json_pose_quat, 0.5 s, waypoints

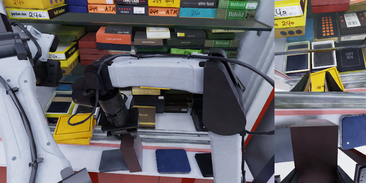R 140 56 129, 20 -22 -96, 5 -97 24, 40. L 188 273 300, 85 2 -53, 0 -100 -4, 18. Camera -228 -1 538, 83 7 -55, 10 -99 2
{"right": {"position": [0.140, 0.056, 0.129], "rotation": [0.116, 0.988, 0.037, 0.095], "gripper": 0.040}, "left": {"position": [0.188, 0.273, 0.300], "rotation": [0.017, -0.874, 0.009, -0.486], "gripper": 0.018}}

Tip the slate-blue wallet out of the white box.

{"right": {"position": [0.142, 0.022, 0.137], "rotation": [0.166, 0.979, 0.044, 0.106], "gripper": 0.037}, "left": {"position": [0.188, 0.274, 0.300], "rotation": [0.018, -0.874, 0.006, -0.486], "gripper": 0.019}}
